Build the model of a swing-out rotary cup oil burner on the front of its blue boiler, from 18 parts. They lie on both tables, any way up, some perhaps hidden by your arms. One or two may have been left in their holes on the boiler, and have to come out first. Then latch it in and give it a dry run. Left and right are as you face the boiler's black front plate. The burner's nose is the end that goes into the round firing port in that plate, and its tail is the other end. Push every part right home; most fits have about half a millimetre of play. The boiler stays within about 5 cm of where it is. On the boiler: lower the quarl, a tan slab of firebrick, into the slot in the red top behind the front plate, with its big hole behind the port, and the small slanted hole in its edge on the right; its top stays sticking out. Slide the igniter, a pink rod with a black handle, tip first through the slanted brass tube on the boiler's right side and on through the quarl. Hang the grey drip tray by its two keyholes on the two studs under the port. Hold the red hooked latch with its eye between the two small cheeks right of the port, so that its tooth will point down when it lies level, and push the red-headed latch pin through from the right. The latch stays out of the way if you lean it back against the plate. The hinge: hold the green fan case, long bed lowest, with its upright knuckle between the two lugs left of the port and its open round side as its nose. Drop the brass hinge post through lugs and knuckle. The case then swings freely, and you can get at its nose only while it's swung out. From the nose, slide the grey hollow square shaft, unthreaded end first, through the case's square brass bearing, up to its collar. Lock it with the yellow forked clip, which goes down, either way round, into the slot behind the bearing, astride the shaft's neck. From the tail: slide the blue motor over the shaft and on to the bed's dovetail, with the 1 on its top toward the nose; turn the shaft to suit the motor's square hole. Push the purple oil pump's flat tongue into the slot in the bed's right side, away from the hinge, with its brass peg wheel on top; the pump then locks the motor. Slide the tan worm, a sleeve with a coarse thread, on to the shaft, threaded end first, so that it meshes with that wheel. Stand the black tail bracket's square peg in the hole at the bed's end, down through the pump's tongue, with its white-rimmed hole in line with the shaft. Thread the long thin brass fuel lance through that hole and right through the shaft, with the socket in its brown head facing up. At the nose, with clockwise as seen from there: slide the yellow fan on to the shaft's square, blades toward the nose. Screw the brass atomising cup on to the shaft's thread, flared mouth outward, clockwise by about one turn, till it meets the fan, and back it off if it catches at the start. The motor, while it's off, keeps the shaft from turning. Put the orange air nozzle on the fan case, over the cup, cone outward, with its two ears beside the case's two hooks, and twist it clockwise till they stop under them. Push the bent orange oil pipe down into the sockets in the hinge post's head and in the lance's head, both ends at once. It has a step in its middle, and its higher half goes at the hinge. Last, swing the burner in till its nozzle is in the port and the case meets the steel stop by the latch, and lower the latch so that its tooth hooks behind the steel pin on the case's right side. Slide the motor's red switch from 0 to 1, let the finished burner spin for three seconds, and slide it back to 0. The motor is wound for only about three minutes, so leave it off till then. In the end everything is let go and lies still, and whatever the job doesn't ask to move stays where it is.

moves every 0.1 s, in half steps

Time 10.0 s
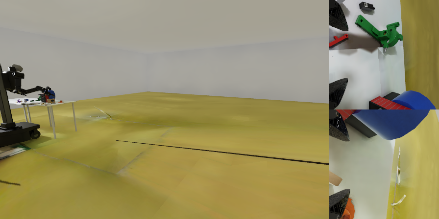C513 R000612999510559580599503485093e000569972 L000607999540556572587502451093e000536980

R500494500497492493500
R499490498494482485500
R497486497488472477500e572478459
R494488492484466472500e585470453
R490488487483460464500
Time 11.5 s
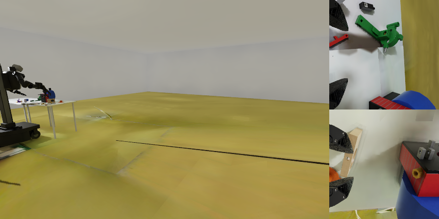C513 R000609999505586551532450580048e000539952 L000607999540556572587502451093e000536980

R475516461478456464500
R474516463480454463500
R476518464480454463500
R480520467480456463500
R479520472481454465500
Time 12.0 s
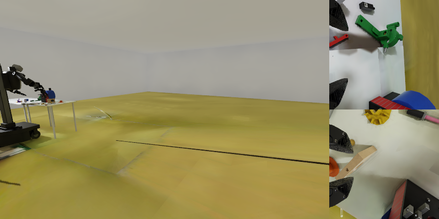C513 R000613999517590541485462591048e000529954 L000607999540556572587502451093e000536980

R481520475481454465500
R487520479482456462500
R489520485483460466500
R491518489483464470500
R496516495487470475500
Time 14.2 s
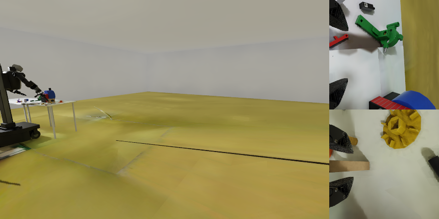C513 R000633999537587534431501572044e000540965 L000607999540556572587502451093e000536980

R499502503501500502460
R501500502501500502461
R500500500501500502480
R500500500500500500481
R500500500500500500481
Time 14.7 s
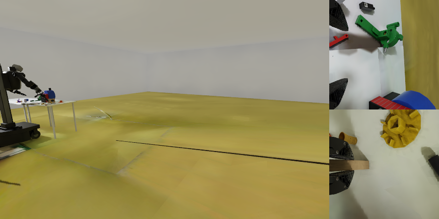C513 R000633999536587534431500572020e000540965 L000607999540556572587502451093e000536980

hold
R500492500
R500486500
R501464502
R502444504
R502434506
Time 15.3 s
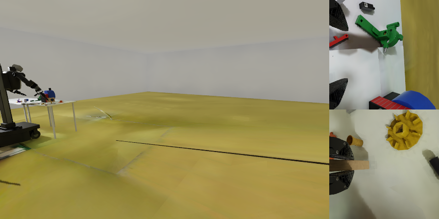C513 R000626999536587534431500572020e000536964 L000607999540556572587502451093e000536980

R502434504
R502460504
R502484504
hold
hold
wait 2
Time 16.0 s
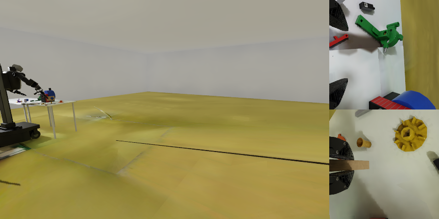C513 R000620999536587534431500572020e000532963 L000607999540556572587502451093e000536980

hold
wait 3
R498478501501504508490
R496456502503506516490
R496428510505510526490
R488416514506516534490
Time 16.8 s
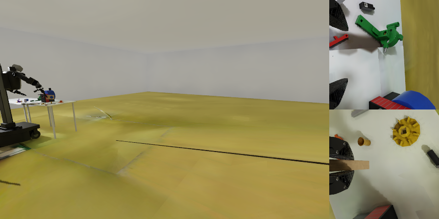C513 R000610999523591533437488577020e000524962 L000607999540556572587502451093e000536980

R482396525506520539490
R473388529505520543490
R465384541507520543490
R461390542504522540490
R451394544502522540490
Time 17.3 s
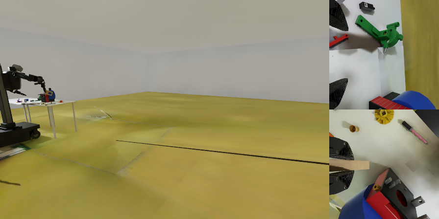C513 R000583999492594533463467587020e000514964 L000607999540556572587502451093e000536980

R446394553504522540490
R442400557504522540490
R436402560502522540490
R428410561498522542490
R421414564496524543490
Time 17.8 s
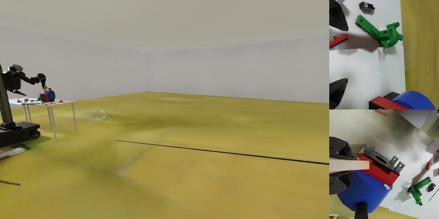C513 R000560999466587535499462592020e000528978 L000607999540556572587502451093e000536980

R412428565493526546490
R409438567492526549490
R415466562486524549490e474532583
R425490558482526549490e469532570
R446520542480524545490
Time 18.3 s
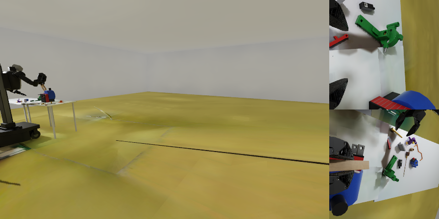C513 R000551999440571537536482592020e000538997 L000607999540556572587502451093e000536980

R458540529480520541490
R482554514483516531490
R492556506487512525490
R499550503493508514490
R498542501
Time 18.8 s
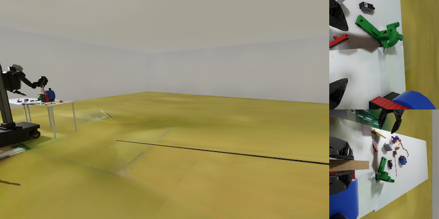C513 R000562999430561537547501588020e000547997 L000607999540556572587502451093e000536980

R498522501
R501508502
hold
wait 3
R501498502505500507490
R503498501507500512490
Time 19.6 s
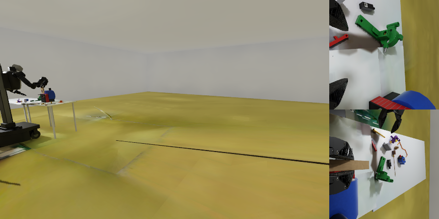C513 R000564999429559538547500588020e000548995 L000607999540556572587502451093e000536980

R505502496507500517490
R503502497509500516490
R504514498504500509490
R502522499
R499518498
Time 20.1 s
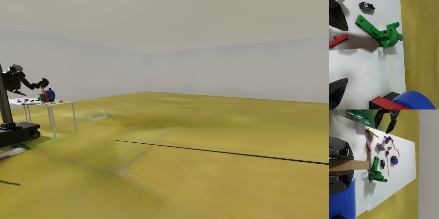C513 R000566999424550540547500588020e000552991 L000607999540556572587502451093e000536980

R497514497
R497510499
R497510499
R497512499
R497512499
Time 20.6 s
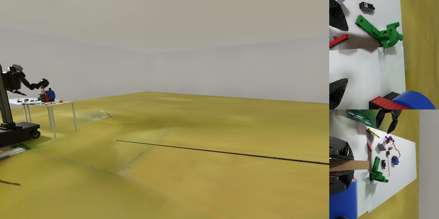C513 R000569999423550540547500588020e000553991 L000607999540556572587502451093e000536980

R498512501
R498510501
R500510500
R500510500
R500508500
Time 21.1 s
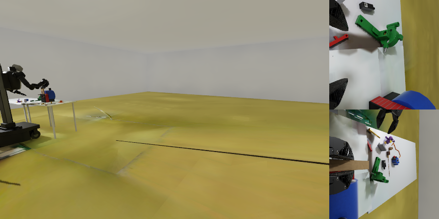C513 R000570999423550540546500589020e000553990 L000607999540556572587502451093e000536980

R500506500
hold
hold
R500516500500500500505
R500530500
R500524500
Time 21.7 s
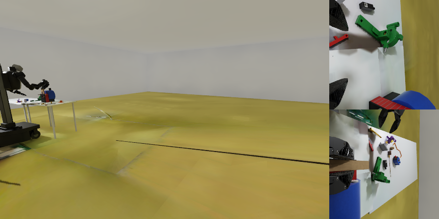C513 R000573999423550540546500589020e000554990 L000607999540556572587502451093e000536980

R500522500
R500522500
R500526500
R500518500
R502512499
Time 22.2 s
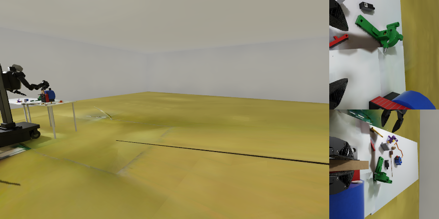C513 R000578999423550540546500589020e000555989 L000607999540556572587502451093e000536980

R502510499
R500512500
R500512500
R502512499
R502512499
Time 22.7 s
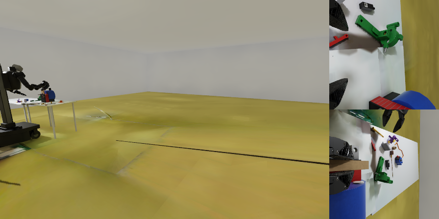C513 R000580999423550540546500589020e000555989 L000607999540556572587502451093e000536980

R500514500
R500514500
R500508500
R500506500
R500504500
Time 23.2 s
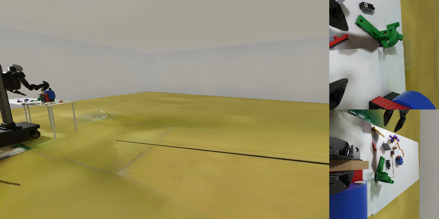C513 R000581999423550540546500589020e000555988 L000607999540556572587502451093e000536980

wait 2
R502516499
R502532499
R500542500
R500538500
R500524500
